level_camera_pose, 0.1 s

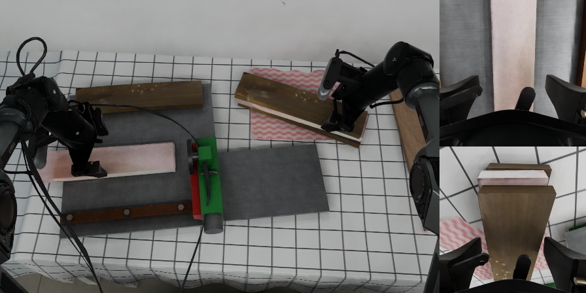R 225 822 476, -37 92 13, -36 -2 -93, 77. L -259 796 370, 21 98 1, 8 0 -100, 85. Camera 876, -2 90 43, 100 2 0
R556705369463592513464498407077 L435699342521598501508500400085

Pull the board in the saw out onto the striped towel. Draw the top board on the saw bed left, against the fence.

R556700368464592514464500407078 L435699342520598501507499400086
